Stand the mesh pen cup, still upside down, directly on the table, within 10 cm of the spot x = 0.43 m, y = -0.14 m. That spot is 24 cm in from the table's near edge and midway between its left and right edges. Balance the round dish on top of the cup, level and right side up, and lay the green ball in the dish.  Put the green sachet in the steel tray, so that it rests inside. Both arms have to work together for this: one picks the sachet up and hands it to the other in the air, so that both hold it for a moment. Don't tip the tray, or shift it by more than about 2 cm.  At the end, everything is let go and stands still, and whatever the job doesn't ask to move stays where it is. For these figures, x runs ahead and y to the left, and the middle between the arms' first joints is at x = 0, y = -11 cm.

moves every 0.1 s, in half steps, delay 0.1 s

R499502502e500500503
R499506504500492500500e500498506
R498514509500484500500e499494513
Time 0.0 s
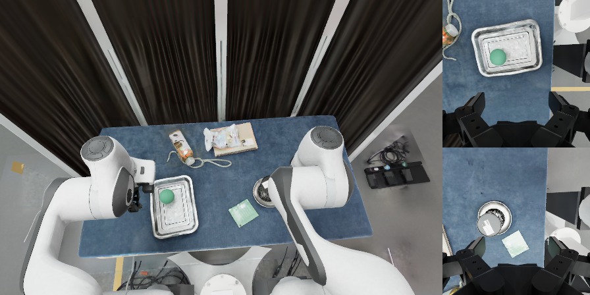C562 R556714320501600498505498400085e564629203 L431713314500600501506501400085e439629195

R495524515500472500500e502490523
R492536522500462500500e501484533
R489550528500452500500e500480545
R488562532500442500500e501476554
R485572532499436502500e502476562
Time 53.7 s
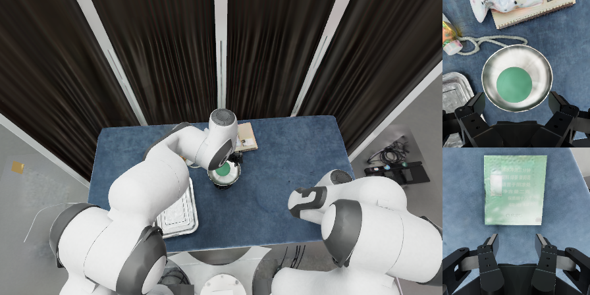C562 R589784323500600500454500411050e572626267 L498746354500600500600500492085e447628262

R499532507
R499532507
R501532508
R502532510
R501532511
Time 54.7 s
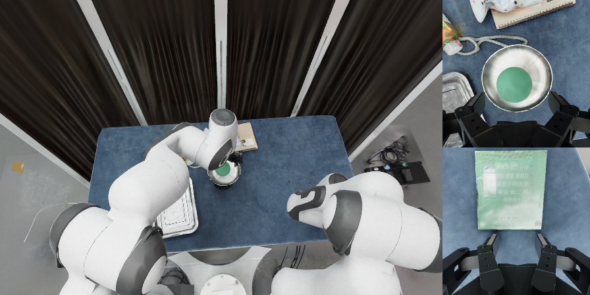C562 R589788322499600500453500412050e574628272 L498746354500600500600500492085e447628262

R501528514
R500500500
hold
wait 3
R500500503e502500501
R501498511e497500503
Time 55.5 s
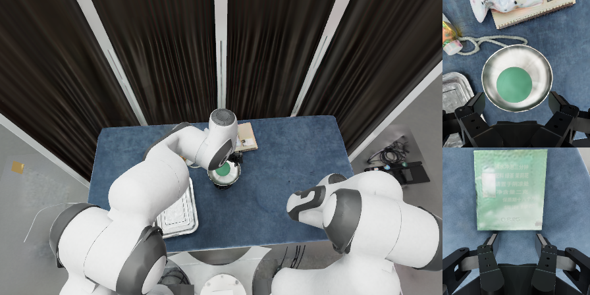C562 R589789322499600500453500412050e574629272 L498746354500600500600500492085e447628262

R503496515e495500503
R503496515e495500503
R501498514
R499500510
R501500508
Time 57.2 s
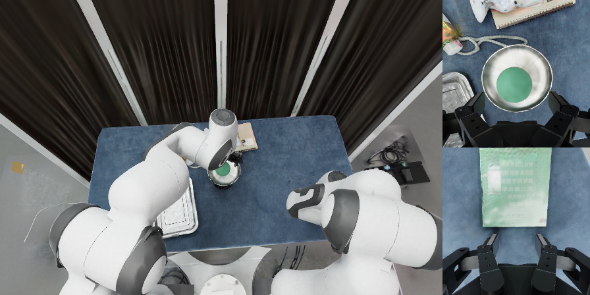C562 R589788324500600500452500412050e573629273 L498746354500600500600500492085e447628262

R518502494500504500500
R536502489500506500500
R561502479500516500500
R580500469500524500500
R587500464500528500500
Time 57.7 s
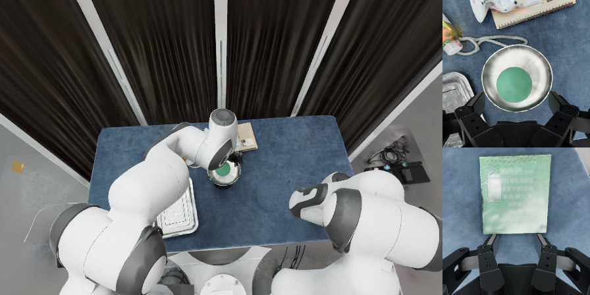C562 R594788322500600500449500414050e575629272 L498746354500600500600500492085e447628262

R589500458500530500500
R587500454500532500500
R582500455500530500500
R568500458500526500500
R558500463500524500500
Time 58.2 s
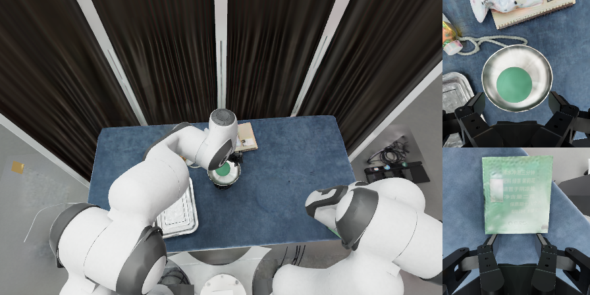C562 R610788314500600500433500426050e580629270 L498746354500600500600500492085e447628262

R537500476500516500500
R519502487500508500500
R507502495
hold
R503480500
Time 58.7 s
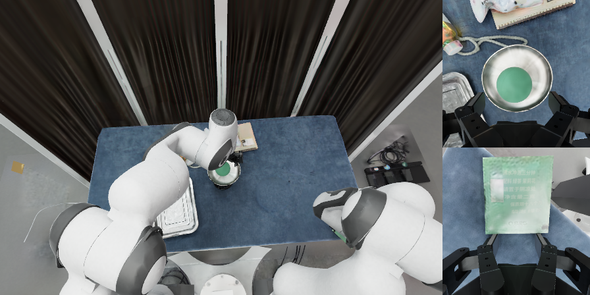C562 R616788310500600499427500431050e582628268 L498746354500600500600500492085e447628262

R503460500
R509426492
R516396485
R520376477
R519364472
R513376469504502498495
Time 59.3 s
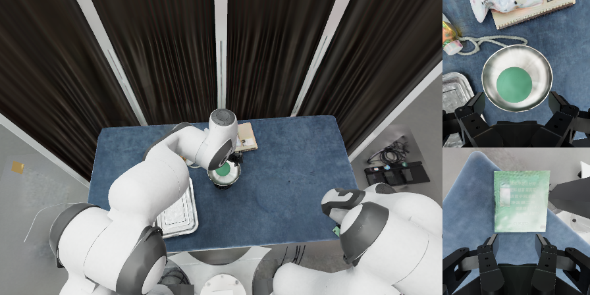C562 R619778309499600498428498431050e577625258 L498746354500600500600500492085e447628262

R509394465503504497495
R501430469
R495460472
R493482475
R493494478
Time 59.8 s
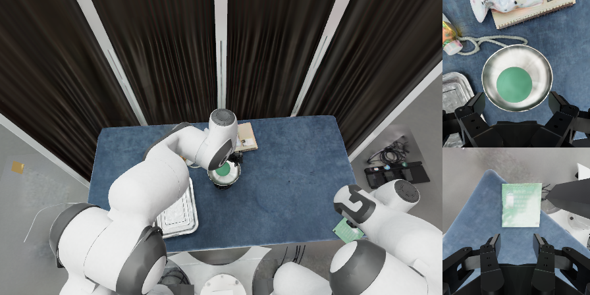C562 R622763307498600500427499431045e568621242 L498746354500600500600500492085e447628262

R496496480
R497496482
R497494485
R497494492
R497494497
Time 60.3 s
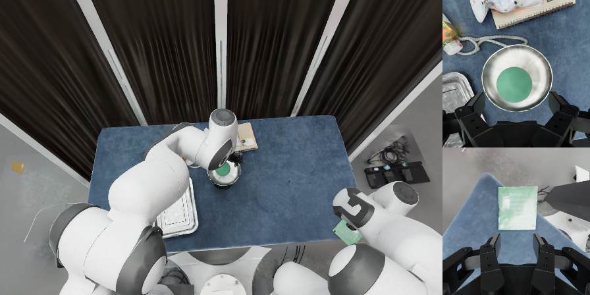C562 R621763305499600499427499431045e567621240 L498746354500600500600500492085e447628262

R499496502
hold
hold
hold
hold
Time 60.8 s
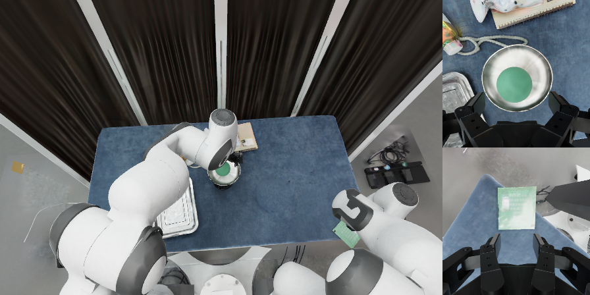C562 R621762304500600500427500432045e566621238 L498746354500600500600500492085e447628262

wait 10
R503500503
R503498503
hold
hold
hold
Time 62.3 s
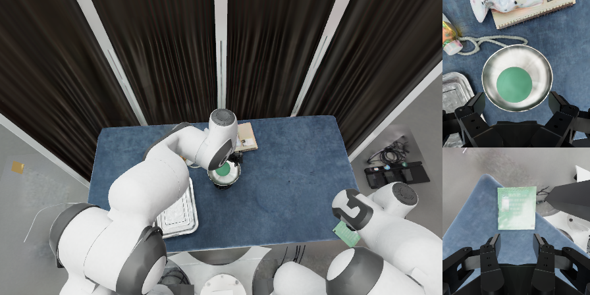C562 R621762304500600499427499432045e567621239 L498746354500600500600500492085e447628262

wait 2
R504506493497504503500e503500505
R512516471494518510500e516502519
R523534440486540525500e531504537
R529550409480564541500e556508557
R526562390477586557500e586516572
R518570388478600571500e616528577
R506570399485612582500e645542571
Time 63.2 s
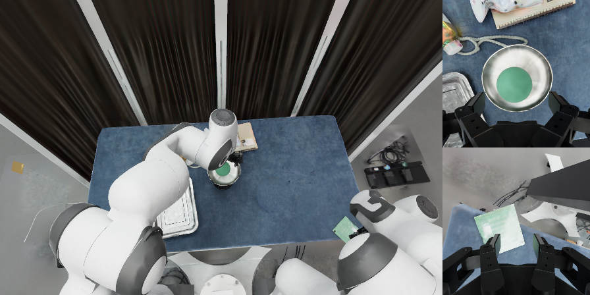C562 R624768290479598494411478461045e573622244 L498746354500600500600500492085e447628262

R502566422494618590500e668556553
R505556454507620593500e682572525
R517542486519620591500e685584494
R538530512530614584500e675594469
R560518523538604572500e655596449
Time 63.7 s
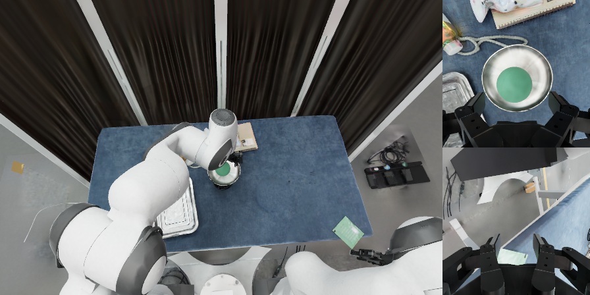C562 R623777276437572529433431525045e599630249 L498746354500600500600500492085e447628262

R574508525541590559500e629590440
R575502523537572546500e599578441
R562498520528550529500e565558456
R542494518518528516500e535534475
R525490519510512506500
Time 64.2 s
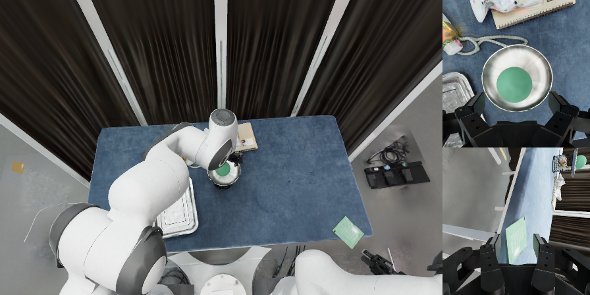C562 R633780276444541572475409533045e619644240 L498746354500600500600500492085e447628262

R516486522506504502500
R511484518
R509484514
R508486509
R508488507
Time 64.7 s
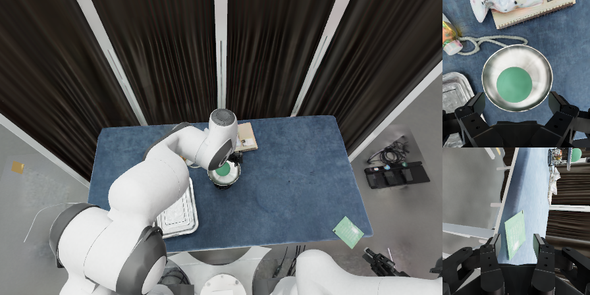C562 R635780278445538574478408531045e621646239 L498746354500600500600500492085e447628262

R505492504
R502494501
R500496500
R498496499
hold
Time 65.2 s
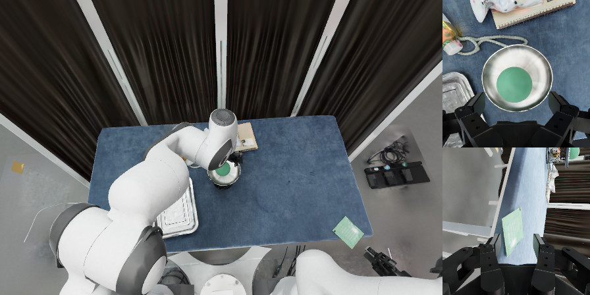C562 R636779279446537575479407530045e621646239 L498746354500600500600500492085e447628262

hold
hold
hold
hold
R496500499
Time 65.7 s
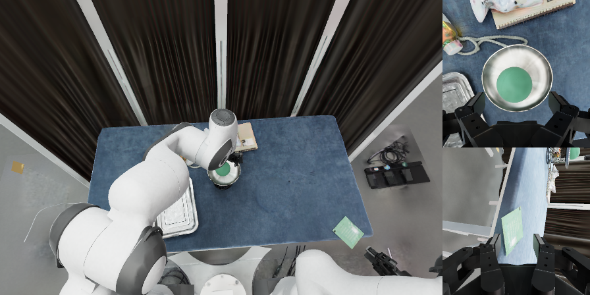C562 R636779279446538575478407530045e621646239 L498746354500600500600500492085e447628262

R496500499
R496500499
hold
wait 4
R499522502507500504500 L490482496500498484500
R496544505512500508500 L478464492502496467500
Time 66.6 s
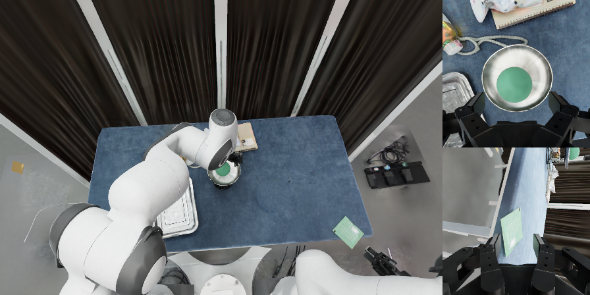C562 R635778279446537575478407530045e621646239 L498746354500600499600500493085e447627261

R491562513516500512500 L465446488502496454492
R489576522521500513500 L451436486505496449492
R484568534519500511500 L448432484506498447491
R480554544518500507500 L452432482509498447500
R478536553513500503500 L456438480507498446494
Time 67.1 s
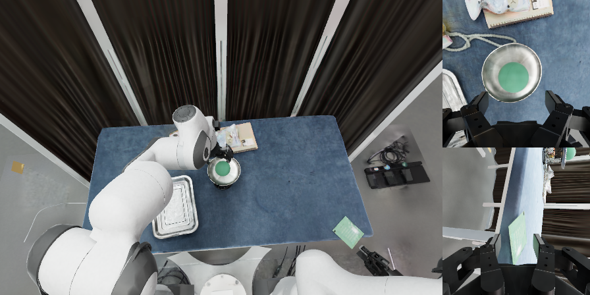C562 R631785281444530577484405526045e627652239 L492737354529596500596471498075e444624252

R478520555510500501500 L459442475505500446500
R486514541507500498500 L458448472503500444493
R492514525 L459450475504500443500
R496516510501500496472 L456456475504500443493
R499518504501500496472 L454460476506500441500
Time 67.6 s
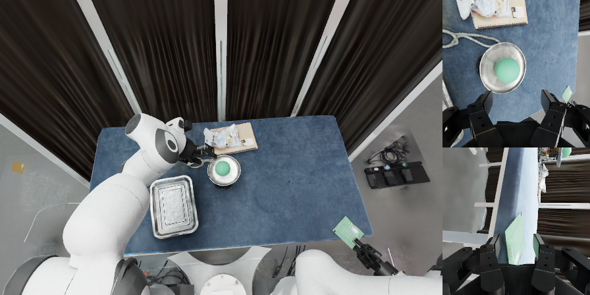C562 R628787289443525578487403521043e629656241 L482727351560580505580440502066e441622243

R500516503501500496460 L452464476506500441492
R500516503501500496468 L450468478507500440500
R500512503501500496478 L446474480507500440493
R500508503501500498488 L445480481507500440500
R500504503498500499493 L442488487507498440494
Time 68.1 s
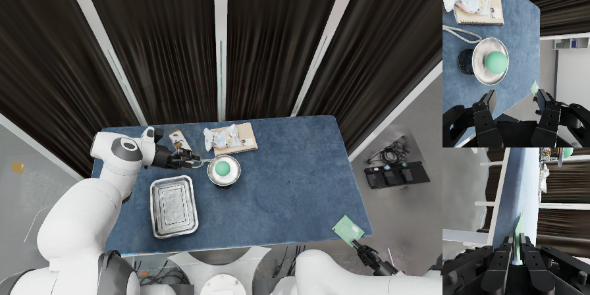C562 R628787289444525579485403520007e629656241 L471722345583555508555417503055e437621242

R499500502498500499493 L440492490508498438500
R499490502498500499493 L437496493508498438493
R500480500 L436496495508496438500
R500464500 L433496498508496438493
R500450500 L431494501508496438500
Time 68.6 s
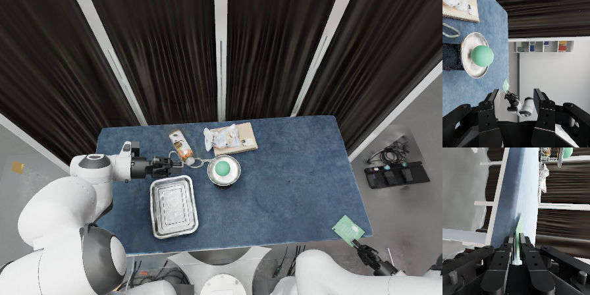C562 R628786289444525579485403520006e628655241 L459721340596524512523403504046e429624251

R499430507 L450496509508498454500
R495414515 L467498519508500470500
R490398523 L486498522509500484500
R485394527 L496492523509502489500
R485398527498500506495 L499488520509502492500
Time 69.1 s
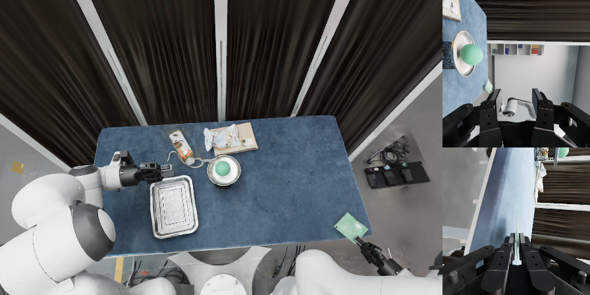C562 R628777291444526579483404520005e623648241 L452721338599504515503400504042e422628260

R484410521498500506495 L498488517508502494500
R487432515498500506495 L498494514505502494500
R488442514498502506495 L499502510
R488450511499502507495 L500504506
R490454512499500507495 L500506503
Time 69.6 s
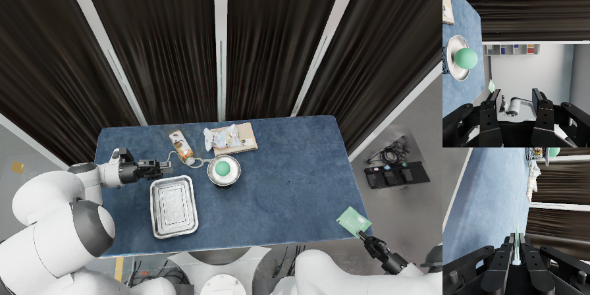C562 R626766294444527579482404520005e614639242 L451720340599500514500400500042e421629262

R491456511499500507495
R492458512499500507495
R494458510499500507495 L503496500
R492458509499500507495 L501496498
R492460509499500507495 L501496498
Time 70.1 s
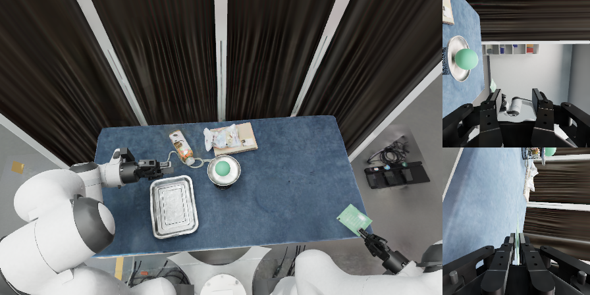C562 R626762295444527579482404520005e610636242 L451721340599499514499400500042e420629264

R493466508499500507495 L501496498
R495470506499500507495 L501496498
R495474506499500507495 L501496498
R496478505499500507495 L500496497
R496478505499500507495 L500496497
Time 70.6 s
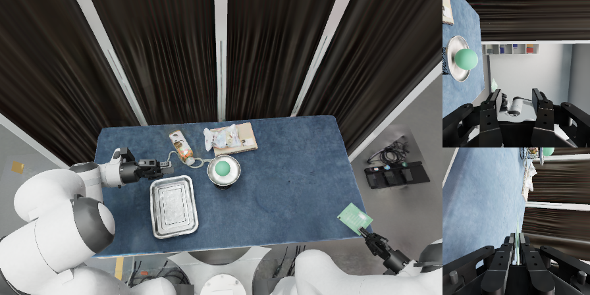C562 R625760296444527579482404520005e608635242 L452720341599499514499400500042e420629263

R496478505499500507495 L500496497
R496482505
R497486503
R497492500
L501502496
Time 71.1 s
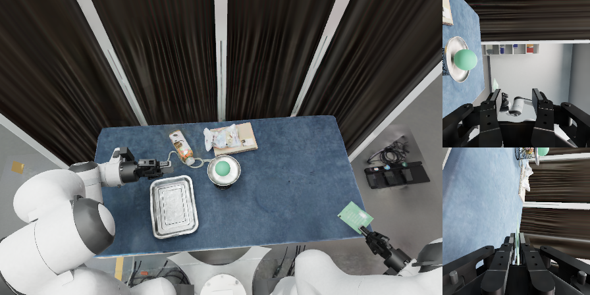C562 R625758297444525579485403521005e607634242 L451720341599499514500400499042e421629263

L500502497
R500504497 L500502497
R500504497
R501504498
R503504497
R503504497
R503504497
R501504498
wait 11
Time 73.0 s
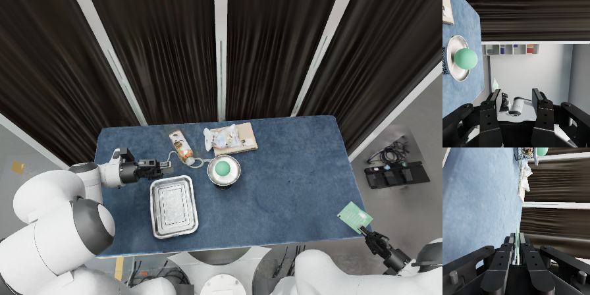C562 R624758297444525579486403521005e607634243 L452720340599500514500400500042e421629263

R496496517501496498495e498498509
R471484570504486498495e491496526
R424464646510472501495e478492555
R357438726513456503495e458486585
R372446688510462504495e458486572
R305430707509452505495e435478584
R234414703506446508495e408472584
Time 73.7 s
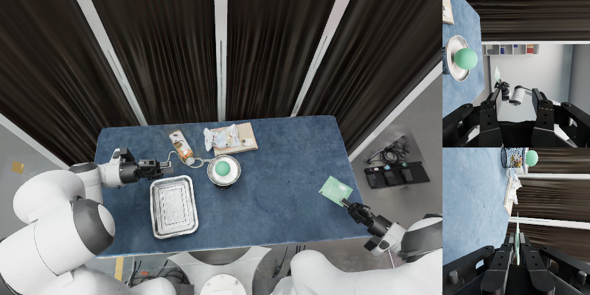C562 R607751324428518567484402509005e604634253 L452720340599500514500400500042e421629263

R288430647502460507495e420474558
R206416634501448508495e394470559
R298444574497466503495e418474530
R222428558496458507495e399472528
R304450528495472503495e421476511
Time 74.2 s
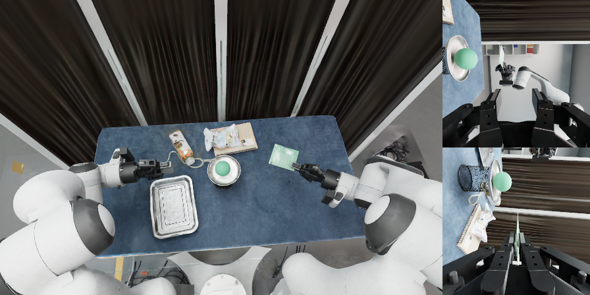C562 R559737352409507541491400498005e591631266 L452720340599500514500400500042e421629263

R222436503493460505495e399474510
R304458488492472501495e421478500
R243448454490462502495e403476496
R223448419490458502495e396476486
R289462428490470499495e415478482
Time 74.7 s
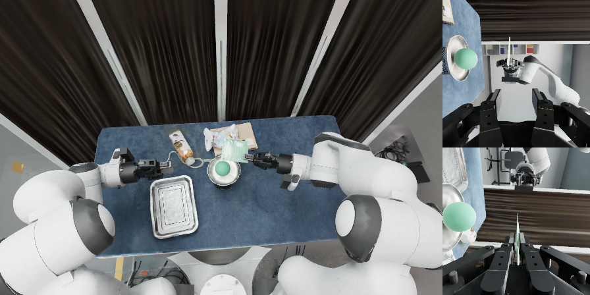C562 R513725353401500516500400495005e579629271 L452720340599500514500400500042e421629263

R310472414490472496495e417480476
R377486431490482494495e439482473
R437496456490492494495e459486475
R477506478491500492495
R501510493492504493495
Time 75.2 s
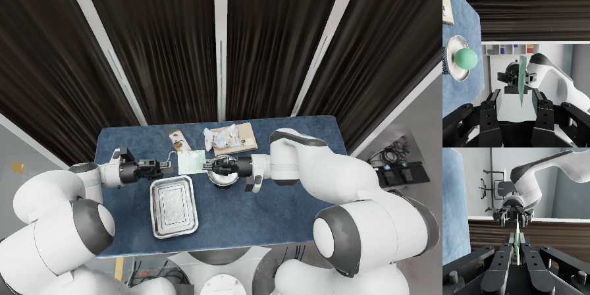C562 R480719340400497497504400497005e568627271 L452720340599500514500400500042e421629263

R508512497492506493495
R508512497494506492495
R507510495494506492495
R505508494495504493495
R504504495497502495495
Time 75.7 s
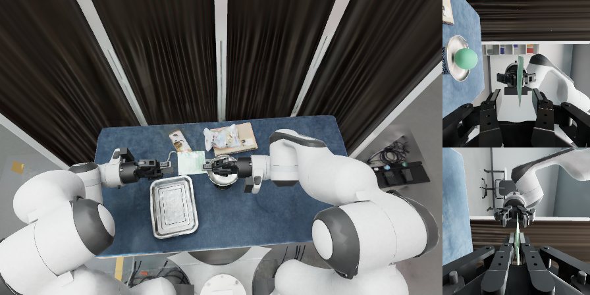C562 R480720340400498498502400499005e567627270 L452720340599500514500400500042e421629263

R503502497
hold
hold
hold
hold
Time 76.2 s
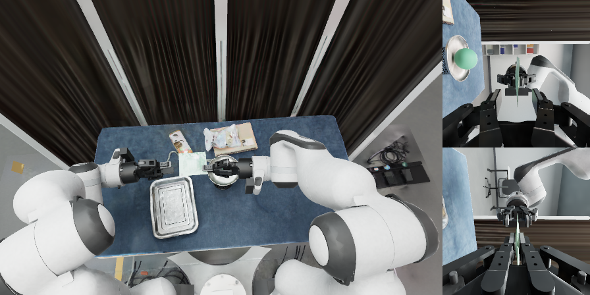C562 R481720339400500499500400500005e566626268 L452720340599500514500400500042e421629263

hold
L517500502
L533498505
L549498508
L560496513
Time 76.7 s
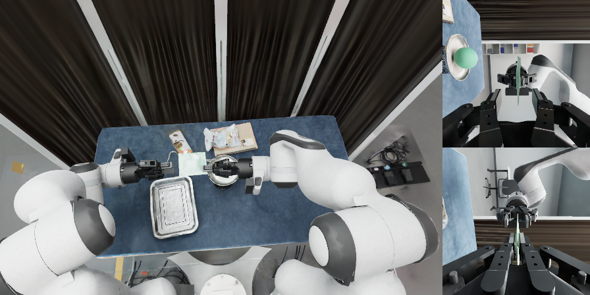C562 R481720339400500499500400500005e565626268 L453720340599500513500400501042e421629263

L566492515
L566490515
L548492512
L529492509
L513494509500496500460
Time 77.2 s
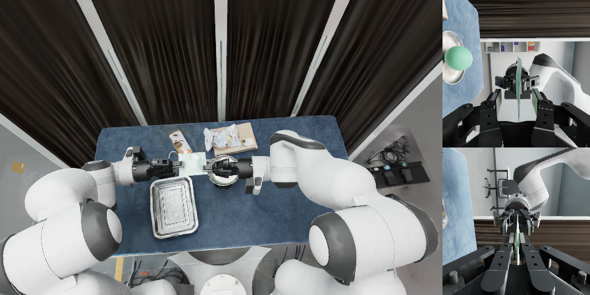C562 R481720339400500499500400500005e566626268 L463720341599500512500400500042e424628262

L505494510500494500460
L505494510501494498461
L505492510500496497470
L505494507500496497479
L503496505500498500488
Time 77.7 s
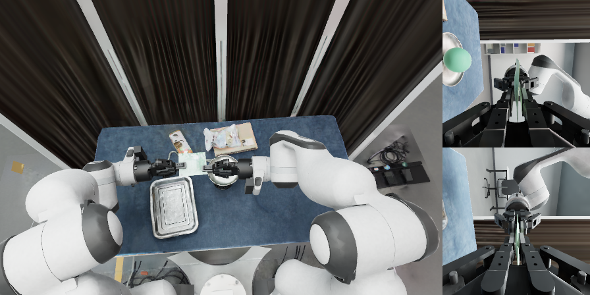C562 R481720339400500499500400501005e566626268 L463720342599500514500400500009e425628261

L503496503501500498495
L504496501500500500494
L503496500498500499494
L503496500
R497500497 L503496500
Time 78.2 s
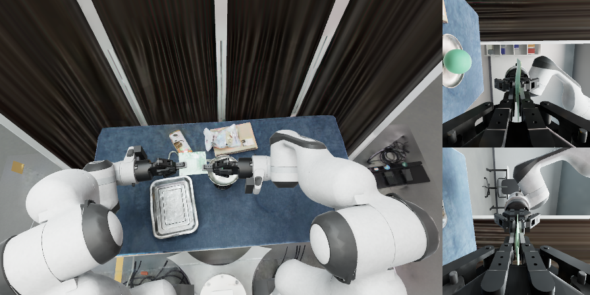C562 R481720340400500499500400500005e566626268 L464720342599501514501400500005e425628261

R498500496
R498502496
R498502496
R498502496
R498502496
R498502496
R498502496
R498502496
R498502496500500500538
R498502496500500500538
R507502495500500500535
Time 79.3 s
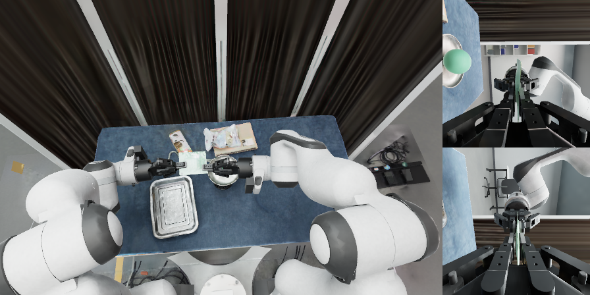C562 R481720340400500499500400500012e566626268 L464719342599500514500400501005e425627261

R517502499500500500526 L494502498
R540502500500500500517 L476524487504504511495
R561502500500500500507 L464542477503508521495
R578496499 L454562468505512531495
R586488498 L448572465507516538495
